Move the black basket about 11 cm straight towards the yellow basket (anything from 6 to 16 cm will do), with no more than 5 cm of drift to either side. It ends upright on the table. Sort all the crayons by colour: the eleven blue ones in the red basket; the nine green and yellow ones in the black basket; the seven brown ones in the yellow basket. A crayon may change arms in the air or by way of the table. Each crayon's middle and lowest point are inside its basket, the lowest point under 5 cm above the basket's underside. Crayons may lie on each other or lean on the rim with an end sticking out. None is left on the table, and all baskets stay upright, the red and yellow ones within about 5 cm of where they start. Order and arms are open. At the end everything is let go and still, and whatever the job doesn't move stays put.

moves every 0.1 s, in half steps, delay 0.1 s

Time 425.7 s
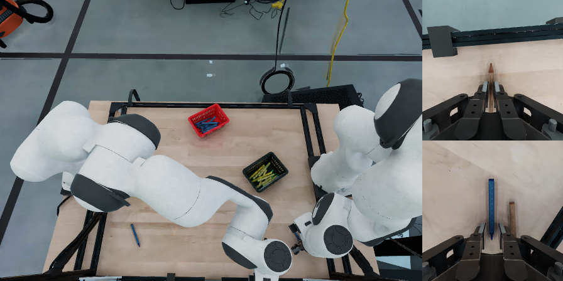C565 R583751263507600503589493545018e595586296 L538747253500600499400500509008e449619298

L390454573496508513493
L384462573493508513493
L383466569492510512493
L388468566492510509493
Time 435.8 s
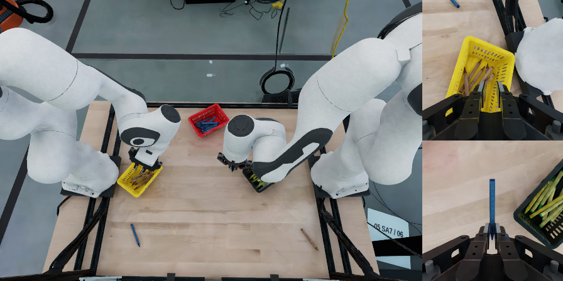C565 R517729334501600500595499469007e593580328 L428728329451585478415460535018e390578329

R443518592501524499493
R444518587501522499493
R446518589501522499493
R444520590501522499493
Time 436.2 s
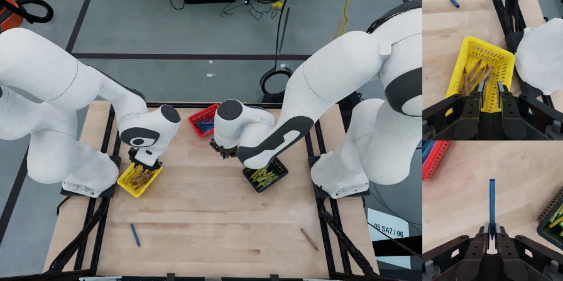C565 R509729348500600501590500457007e587583331 L428728329451585478415460535018e390578329

R447520590500522497493
R447520593500522497493
R449520594500522497493
R450522593500522500493
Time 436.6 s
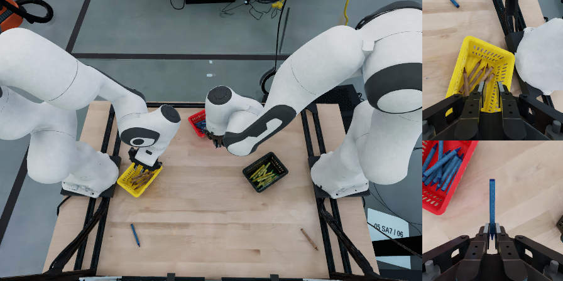C565 R503729358500600500586500449007e582585334 L428728329451585478415460535018e390578329

R449522594500522500493
R450522596501522499493
R450522596500520497493
R450524596500520497493
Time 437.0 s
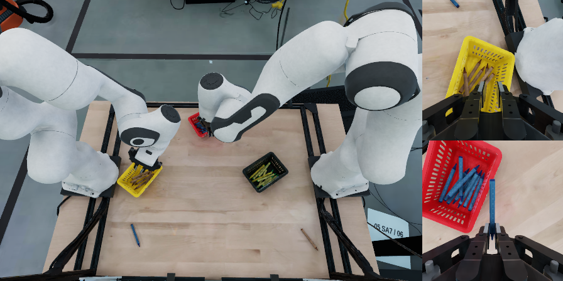C565 R496728372500600500579500439007e576589338 L428728329451585478415460535018e390578329

R449526597499520499493
R452528597501518499493
R461558581501516499493
R470586562500514497493
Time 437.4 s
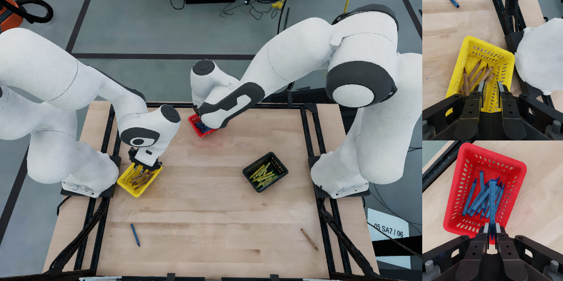C565 R490729383499600500574501433007e571593341 L428728329451585478415460535018e390578329

R479588541500510497493
R484588526500506497493
R485580519
R486558515503502503514
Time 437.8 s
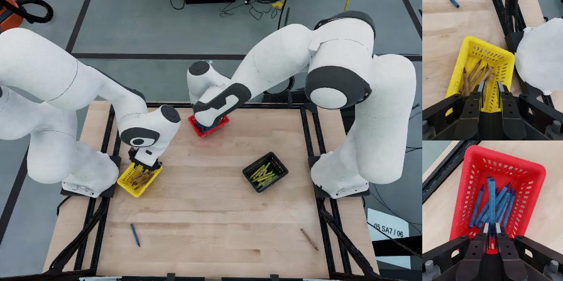C565 R489739387502600499571498430007e565598344 L428728329451585478415460535018e390578329

R488542513502502504510
R491516513502502504510
R491498513
R491476513
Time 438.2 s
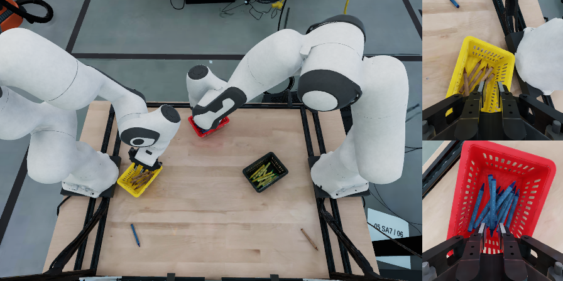C565 R488741387501600499571499430017e563600344 L428728329451585478415460535018e390578329

R495458512
R502442510
R506434508
R510450509
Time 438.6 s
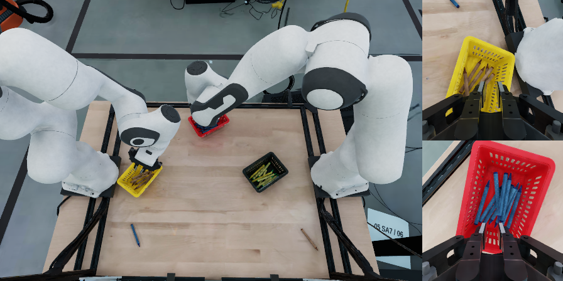C565 R486734387499600499571500430017e565598344 L428728329451585478415460535018e390578329

R513472509
R516494509
R519508509
R519514509
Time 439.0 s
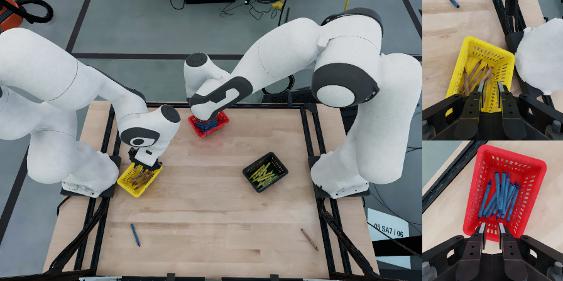C565 R485729387499600498571500429017e568595343 L428728329451585478415460535018e390578329

R517512508
R510508507
R503504506
R497502503
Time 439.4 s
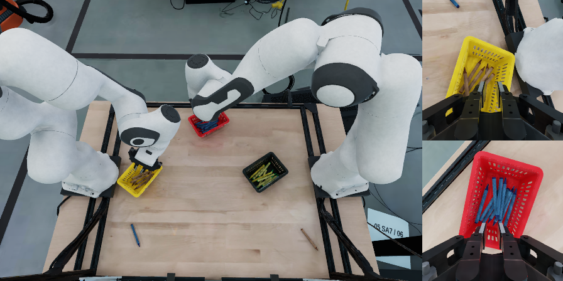C565 R488731388501600499571499430017e568595343 L428728329451585478415460535018e390578329

R494502503
R494502503
R496502502
R496502502
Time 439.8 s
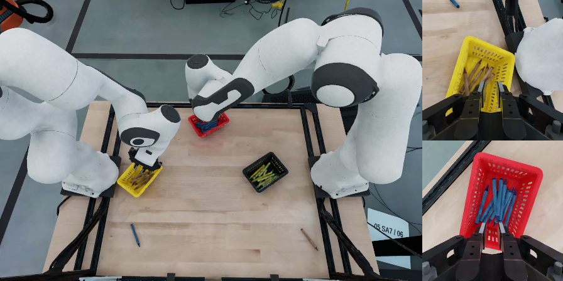C565 R488730388500600500571500429017e568595343 L428728329451585478415460535018e390578329

hold
hold
hold
hold
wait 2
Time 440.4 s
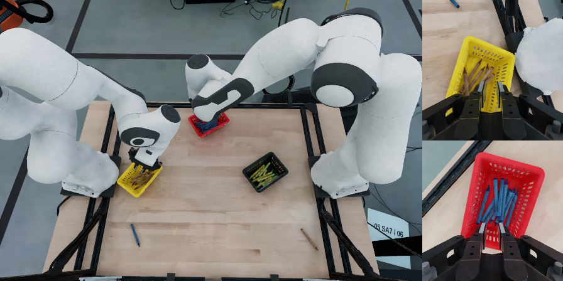C565 R488731388500600500571500429017e568595343 L428728329451585478415460535018e390578329

hold
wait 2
R520498478499494499510 L509500478507496504510
R539500454496488496510 L518500457514492508510
R544498449496486496507 L522500452519492509508
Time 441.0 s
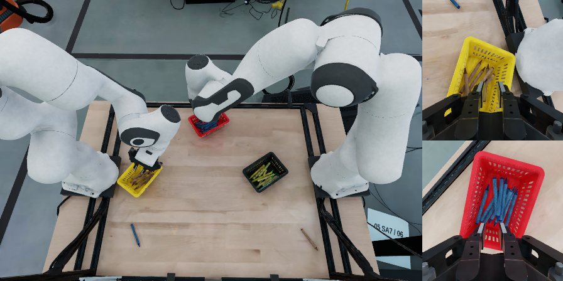C565 R489732387501600499571499430027e568595343 L428728328451585478415460533028e390578328

R557492435493482496500 L527500444526492510500
R565484429491478498500 L530502441529490513500
R572482425491476498500 L531502436530488514500
R576480420490474496500 L530504432532486513500
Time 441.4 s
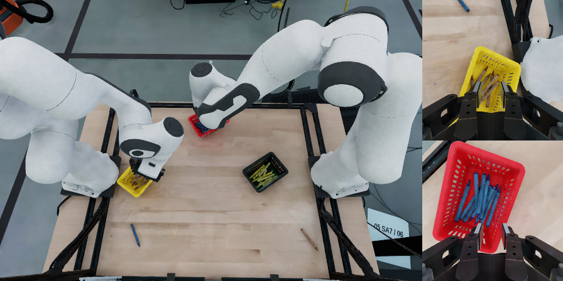C565 R496733378504600496577494436027e571592342 L431728320450586486415454525028e391578326

R578480417490472496500 L528506431535486513500
R577482419489472498500 L524506430536486511500
R578482417487472496500 L521506430537486510500
R578482417487472496500 L517506431539486508500
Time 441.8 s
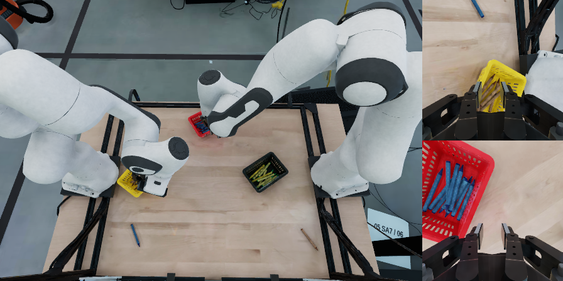C565 R505733367508599492584489446027e577588339 L435728311449586496414450511028e394578323

R577482419486472498500 L514506434538486505500
R577482416484472496500 L509510437540486501500
R577482413483472498500 L506514440541488500500
R577482413481472497500 L505518442541488497500
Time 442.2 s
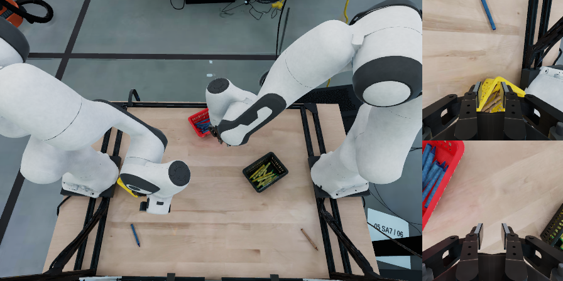C565 R515733356512599489590485459027e582585337 L436728302450587506413450496028e398579320

R577482410480472498500 L503522440539488493500
R577482410480472498500 L502526439538486488500
R575482412480472498500 L502528439535488486500
R578480412479472497500 L497530438533486482500
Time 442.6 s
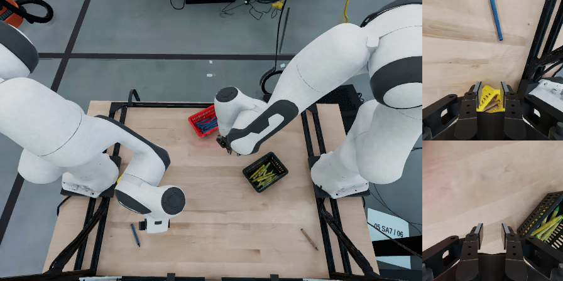C565 R525734344516597484595480474027e588582334 L435730293455587518411458481028e401580317

R578480412479472497500 L494530435530486479500
R577480413477472498500 L492530435529486478500
R575480412477472498500 L486530436526486475500
R575480412476472500500 L484530434523486472500
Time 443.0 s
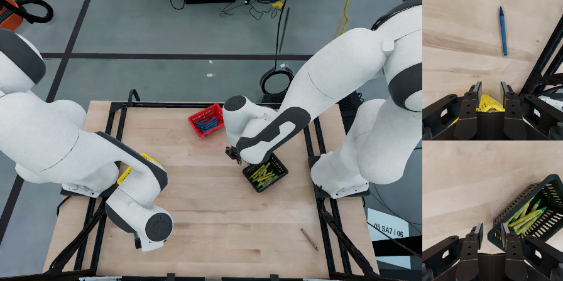C565 R534733334520596479596477487027e592581331 L433733285463589525409470471028e402581314

R574482413476472500500 L482530434520486472500
R574482410477472501500 L479530434519486474500
R574482410477474501500 L476530435514486475500
R573482412476474502500 L476530435513486477500
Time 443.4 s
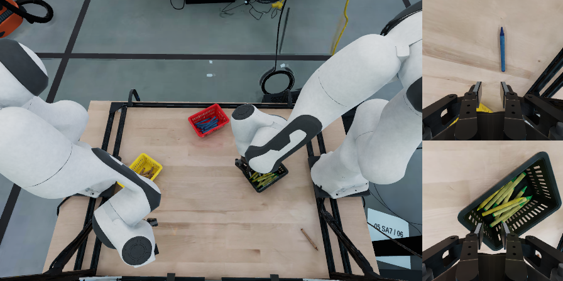C565 R544733323524593474597475502027e596579328 L430736277473591530409486462028e403581311

R573480412475474501500 L478538447510488480500
R574480413475474501500 L480548457509488481500
R571482413476474502500 L480554468506490484500
R571486413475474504500 L484554479504492490500
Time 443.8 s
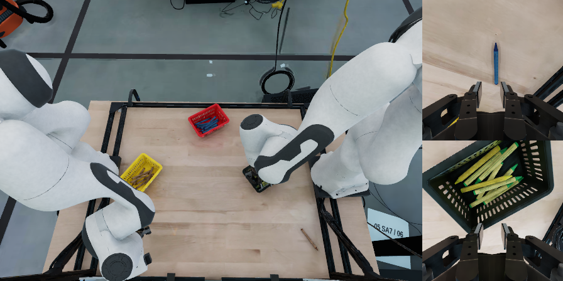C565 R554733312529591469595475517027e600578326 L427739272481593532410497457028e405583308

R571490411475474504500 L487552491504494496500
R571494413475476504500 L491548498
R571498413475478504500 L494542500
R570502415475478504500 L496538499
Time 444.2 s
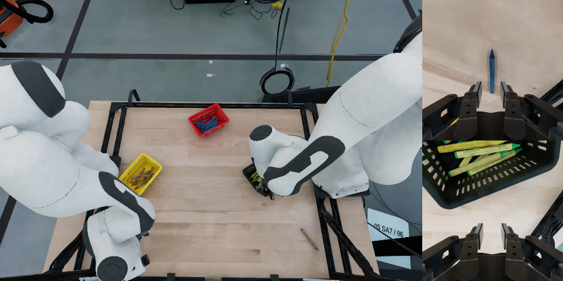C565 R563734300532588464593478530027e603578323 L426744271482593532411498455028e410585305

R566504416475478504500 L496534499
R566506416476478505500 L496530496
R566510416476478505500 L496528496
R564514418476480505500 L496526496
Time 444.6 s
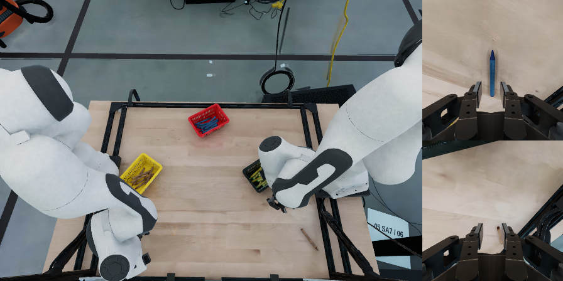C565 R574736288536584459589483543027e603578319 L425747272482593532411498454028e413586304

R564520418478480504500 L498522496
R562526421479480505500 L498520496
R555528428482482505500 L500516494
R545536439483486504500 L500516494
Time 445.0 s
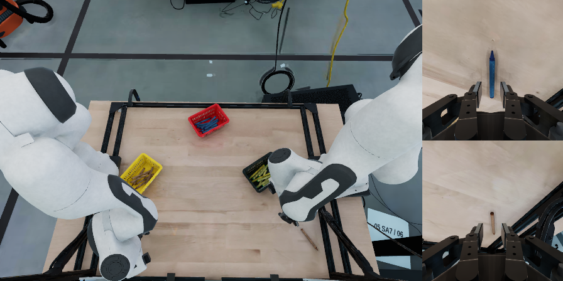C565 R583738279538581456585488551027e600579316 L425748272482593532411498454028e414587303

R532538448486490503500 L498516493
R521540454486492503500 L498516493
R507530463490496502500 L498514493
R503528467493498502500 L498510493
